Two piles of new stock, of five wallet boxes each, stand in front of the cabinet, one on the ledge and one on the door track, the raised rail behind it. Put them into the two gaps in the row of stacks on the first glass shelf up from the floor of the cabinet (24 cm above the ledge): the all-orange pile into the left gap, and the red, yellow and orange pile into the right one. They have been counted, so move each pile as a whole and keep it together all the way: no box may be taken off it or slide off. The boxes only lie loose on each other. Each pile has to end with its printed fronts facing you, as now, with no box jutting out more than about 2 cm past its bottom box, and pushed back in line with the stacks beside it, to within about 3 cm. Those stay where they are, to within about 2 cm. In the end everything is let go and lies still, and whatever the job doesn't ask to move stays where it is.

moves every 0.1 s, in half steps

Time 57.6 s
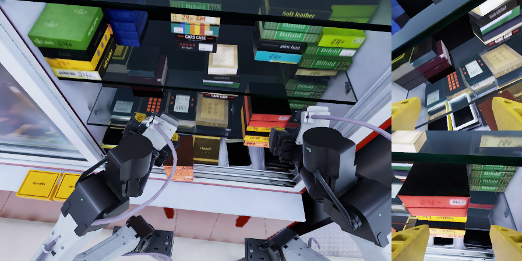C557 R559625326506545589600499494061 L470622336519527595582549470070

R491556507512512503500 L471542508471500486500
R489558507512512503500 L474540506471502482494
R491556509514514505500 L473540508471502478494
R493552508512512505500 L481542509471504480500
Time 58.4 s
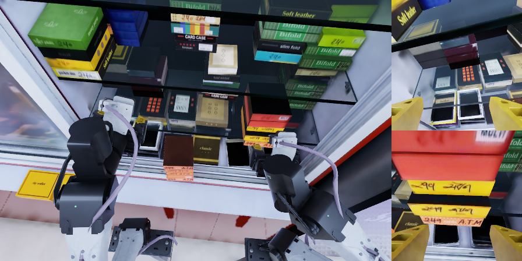C557 R553648327508542590600498492061 L451620340506530595595528485064

R497532514512510505500 L497548518474508472500
R499528512510508505500 L495544516474506474500
R499524510508508503500 L495542514476506476500
R499516508508506503500 L499544512477506478500
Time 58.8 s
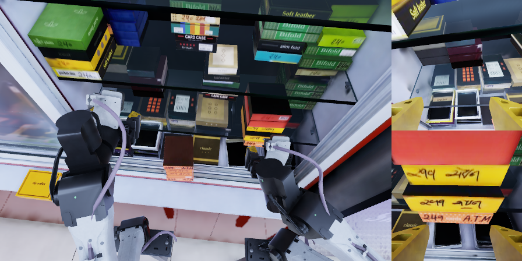C557 R551654329509540591600499491061 L446620342506532595597519488064

R502510506508506503500 L505548508477508482500
R504510506506506502500 L508546507479508483495
R504510506506506500500 L503544508479506483495
R504512506504506500500 L499544510479502483500
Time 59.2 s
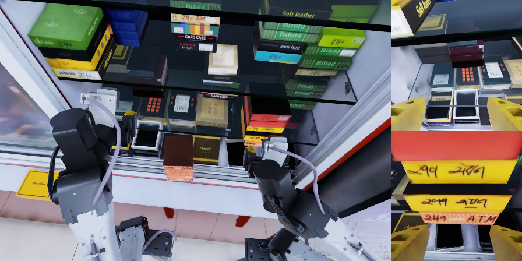C557 R550656330509539592599501490061 L445620343506532594598515488060

R504516506504504498500 L497544512479502481500
R504514504 L499544510479504483500
R506510502 L501544508479504485500
R508506503 L508544507479506487500
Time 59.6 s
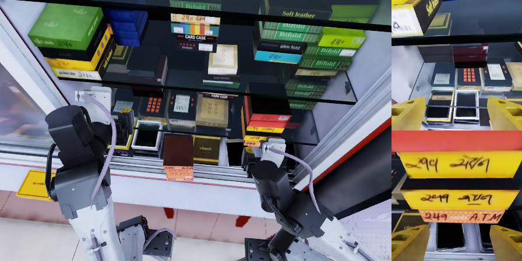C557 R550657330509538592599501490061 L443619343505533594599512491060

R508502503 L512546505481508487500
R508504501 L512546503481508489500
R508506501 L512548503481508489500
R508506501 L510548503481506489500
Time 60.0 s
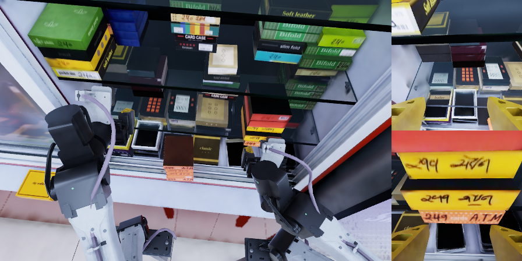C557 R550658330509538592599501490061 L443620343507534594599510489060

R508502501 L508544505483506491500
R504500500 L504536504486504493500
L502524502490502495500
L502512500
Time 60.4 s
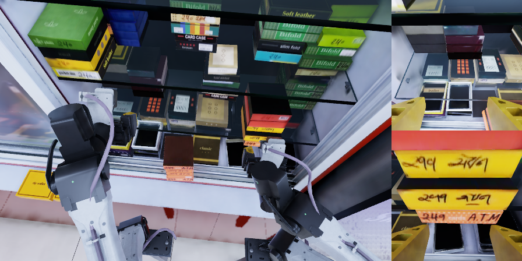C557 R550658330511537592599500489061 L444626344510541591599506487060

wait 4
L500496500
hold
L498496500
L498496500
hold
hold
R495502508496498502500
R491506517494496504500
R488504533494496506500
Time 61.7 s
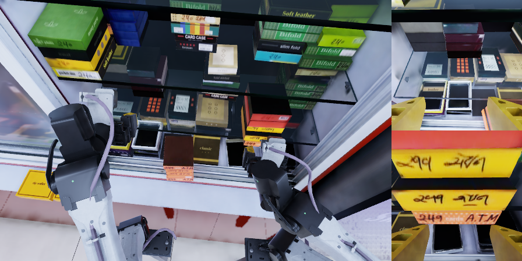C557 R551659331512538592599500487061 L444626344510541590599505487060

R485500545494494506500
R484488559498492506500
R483472565502490506500
R485462577507490509500
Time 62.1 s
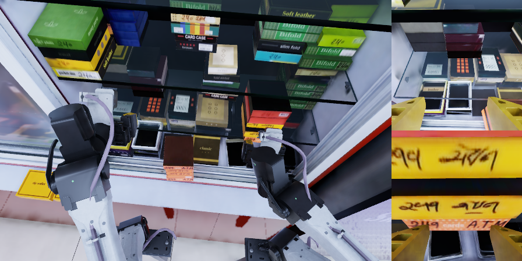C557 R552661339514543589599499486061 L444626344510541591599505487060

R486462585510488507500
R488466591510490507500
R490470591510490505500
R490470590510490505500
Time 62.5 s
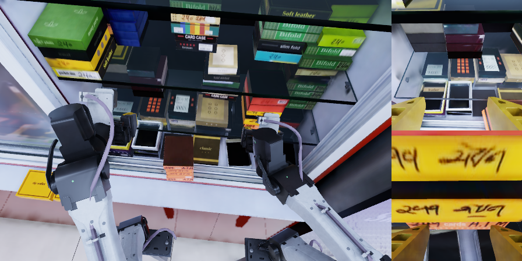C557 R553662352514544589599498485061 L444626344510541591599505487060

R492470590512490505500
R492470588512492505500
R492474584510492505500
R492476580508492505500
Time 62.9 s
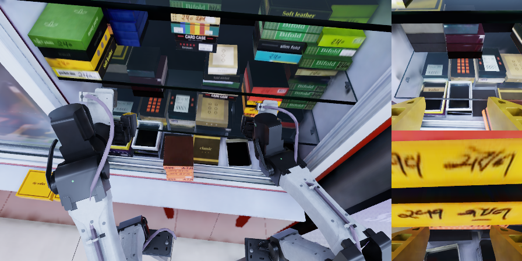C557 R554662364514543589599499486061 L444626344510541591599506487060

R495478578508492505500
R495480576508494503500
R495482574508494503500
R496484562506494502500
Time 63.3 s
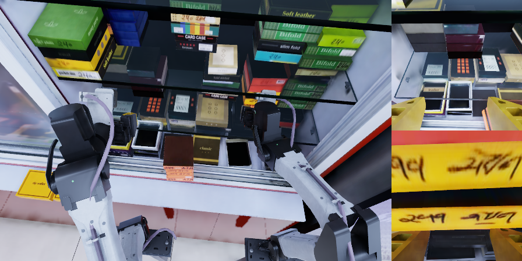C557 R555662374513543589599499486061 L444626344510541591599506487060

R499486550504496502500
R498488534504496502500
R494488524504496502500
R492486497504494502500
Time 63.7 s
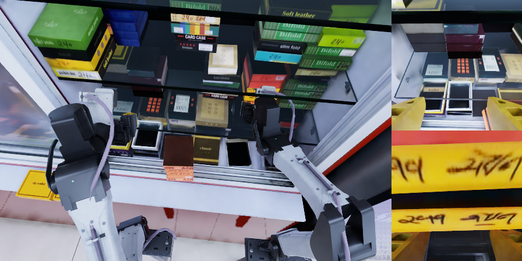C557 R555662377513542590599499485061 L444626344510541591599506487060

R492484477504496502500
R488482449502494500500
R487478423502494500500
R484478411502492498500
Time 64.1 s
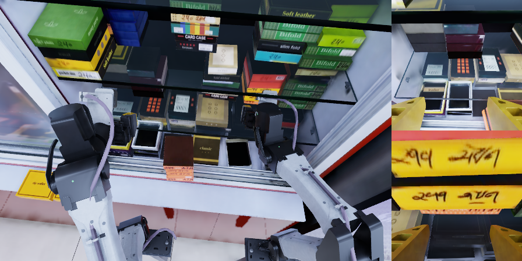C557 R555659370512541591599500487061 L444626344510541591599506487060

R484482409498492494500
R484494409495490492500
R484500411493488487500
R484504409491486483500
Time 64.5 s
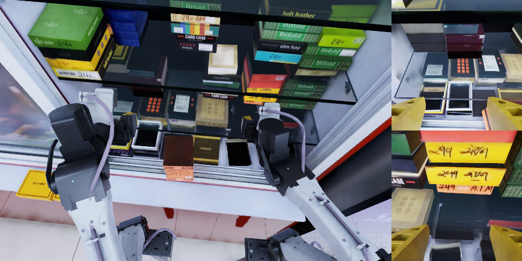C557 R552655356507538592600498493061 L444626344510541591599506487060

R484504407491486479500
R484504409491484479500
R478514410492482473500
R474526414492480467500
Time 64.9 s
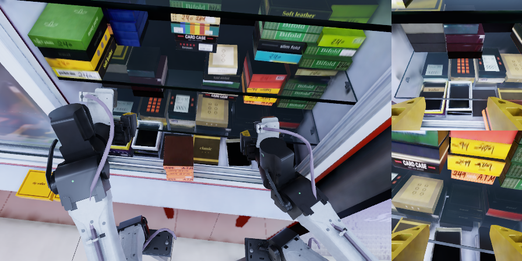C557 R548653342501537593599490503061 L444626344510541591599506487060

R475532428492482467500
R486532447494488466500
R495526464498494466500
R496524470500496466500
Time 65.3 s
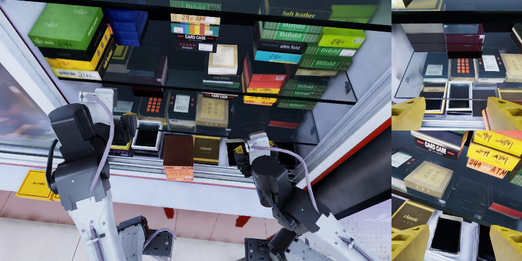C557 R543656333498538593596476512061 L444626344510541591599506487060

R494522470502496466500
R479526462504490464504
R465532455507482460500
R453536453507478458505
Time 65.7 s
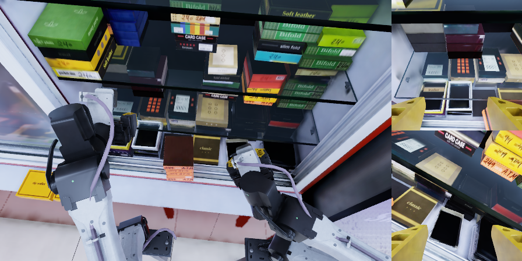C557 R538660327494536593589459521064 L444626344510541591599506487060

R451534454511480459500
R447532460515482461500
R444532466517482461500
R440536474519484461500
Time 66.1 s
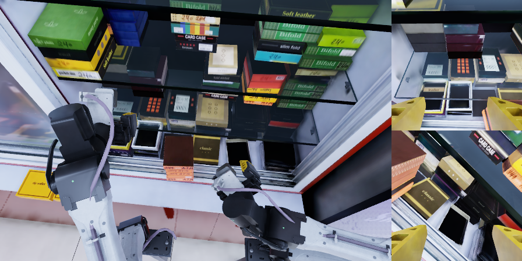C557 R528667320488533594574440531066 L444626344510541591599506487060

R435532479521486463500
R455516489518492477500
R452516493518494477505
R446516492522494477505
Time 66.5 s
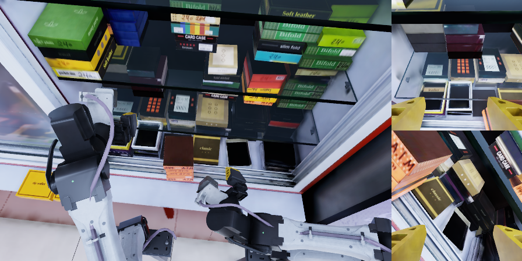C557 R519672318487528595560426530069 L444626344510541591599506487060

R452516493517494481500
R450524495518494477500
R446522498520496477500
R452514499517498483500
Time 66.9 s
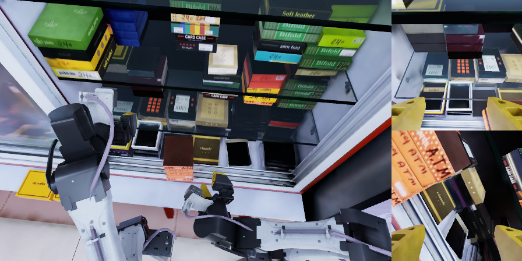C557 R511678318487523597545415526070 L444626344510541591599506487060

R448526498518498477500
R446524502520500475500
R454520501515500479500
R450526505516500475500
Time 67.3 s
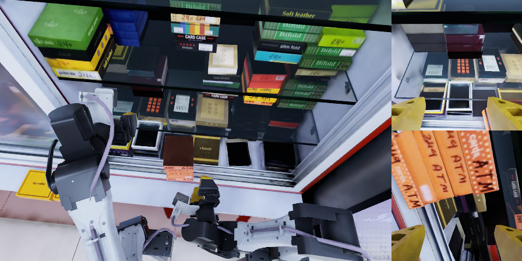C557 R504685318489518598530407520070 L444626344510541591599506487060

R445522506520502475500
R449518507517502479500
R449518507515502479500
R452504505513502487500
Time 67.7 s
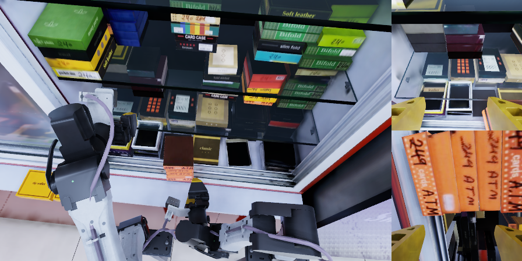C557 R498691319492512599514402513070 L444626344510541591599506487060

R448510504513502485500
R460516503509502485500
R468514502507502488500
R474510500505500492500
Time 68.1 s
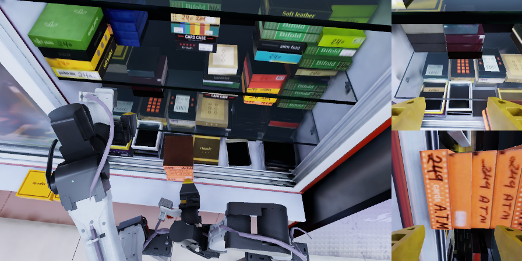C557 R493695320494508599505400509070 L444626344510541591599506487060

R476512500504500494500
R480516499502500494500
R480516499502500494500
R480514499502500494500
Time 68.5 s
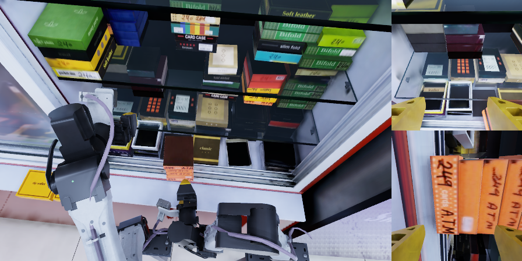C557 R492697320495507600501400507070 L444626344510541591599506487060

R480516499
R482514499500498494500
R484510499
R484504499
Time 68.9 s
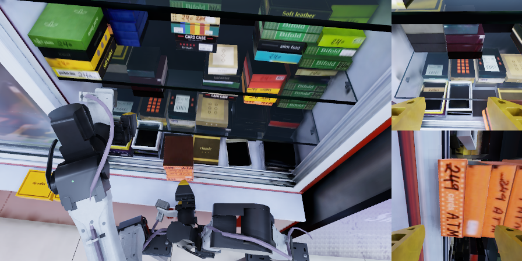C557 R491698320496507600499400507070 L444626344510541591599506487060

R486504497
R488506497
R488506497
R488506497
R490506497
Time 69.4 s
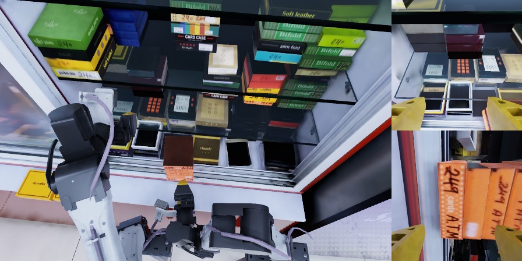C557 R490698321495507600499400507070 L444626344510541591599506487060

R492506497
R496504498
hold
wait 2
R487502509500498500508
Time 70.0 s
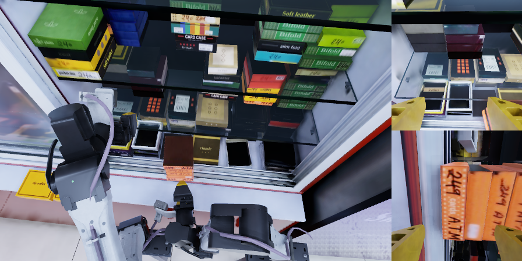C557 R489699320495507600498400507072 L444626344510541591599506487060

R477500520500496500508
R478498529500496500505
R488494535
R497490540
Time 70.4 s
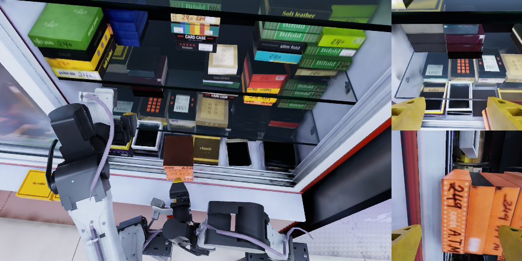C557 R486699323494507600496400507077 L444626344510541591599506487060

R499488540
R499488536
R500486534500500504500
R500488526500502506460
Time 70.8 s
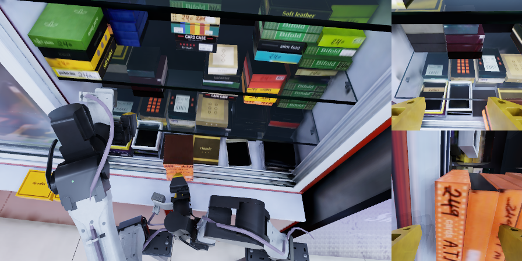C557 R486699327494507600496400507069 L444626344510541591599506487060

R503488520500502506460
R503490512500502504460
R507494511500502502460
R507494511500502502460
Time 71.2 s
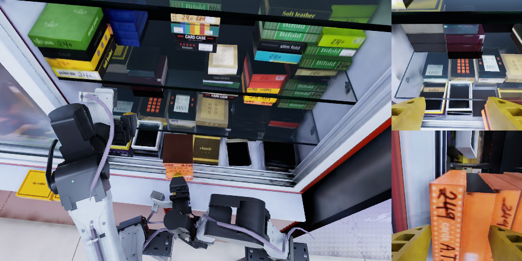C557 R486698328494507600497400507056 L444626344510541591599506487060

R507494511500502502460
R509494509
R510492505
R515482489500500502490
